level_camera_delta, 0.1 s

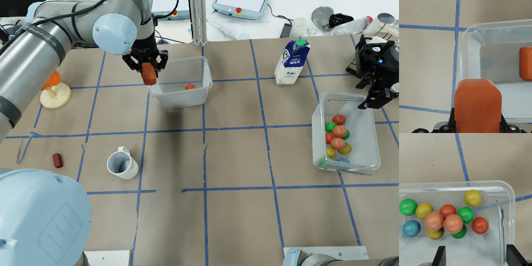R 457 578 370, 0 100 0, 20 0 98, 71. L -201 578 487, -11 99 -2, 99 11 9, 43. Camera 795, -5 91 41, 100 5 0

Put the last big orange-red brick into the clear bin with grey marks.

R500500500500500500499 L551503541500493501460
